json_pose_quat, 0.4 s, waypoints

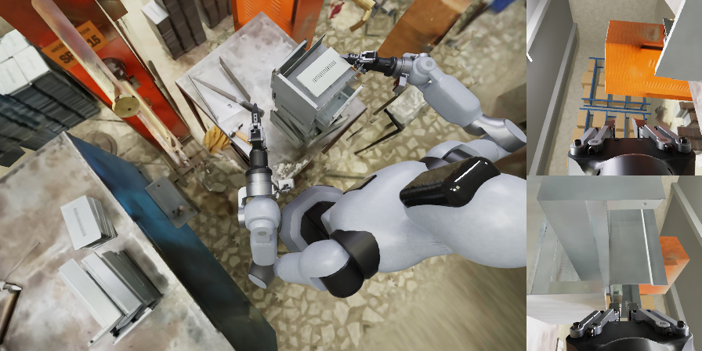R 487 -315 243, 75 66 4, -3 -3 100, 11. L 456 105 415, 82 -58 -1, -7 -8 -99, 25. Camera 206 278 1048, 14 -11 -98, -62 -78 0
{"right": {"position": [0.487, -0.315, 0.243], "rotation": [0.297, 0.289, 0.631, 0.656], "gripper": 0.011}, "left": {"position": [0.456, 0.105, 0.415], "rotation": [0.290, -0.359, 0.613, -0.641], "gripper": 0.025}}

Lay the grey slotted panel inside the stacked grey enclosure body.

{"right": {"position": [0.484, -0.317, 0.242], "rotation": [0.296, 0.288, 0.633, 0.655]}, "left": {"position": [0.456, 0.105, 0.416], "gripper": 0.027}}
